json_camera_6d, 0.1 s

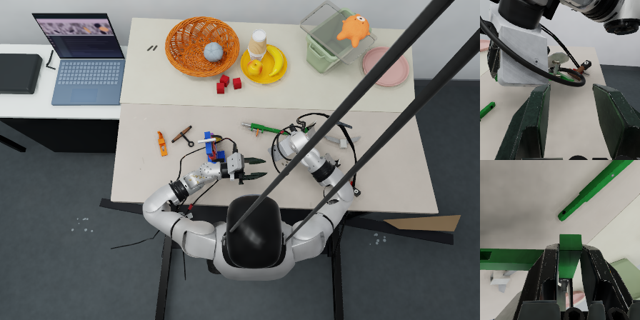R 186 -74 1018, 12 -18 98, -54 -84 -9, 16. L 71 24 931, 100 -7 5, 9 94 -33, 34. Camera 1046, 1 -31 -95
{"right": {"position": [0.186, -0.074, 1.018], "rotation": [-0.836, 0.512, 0.199, -0.536, -0.840, -0.088], "gripper": 0.016}, "left": {"position": [0.071, 0.024, 0.931], "rotation": [0.027, -0.332, -0.943, 0.085, 0.940, -0.329], "gripper": 0.034}}

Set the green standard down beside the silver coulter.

{"right": {"position": [0.215, -0.069, 1.078], "rotation": [-0.774, 0.543, 0.324, -0.496, -0.839, 0.222], "gripper": 0.000}, "left": {"position": [0.071, 0.023, 0.932], "rotation": [0.028, -0.331, -0.943, 0.087, 0.941, -0.328], "gripper": 0.035}}
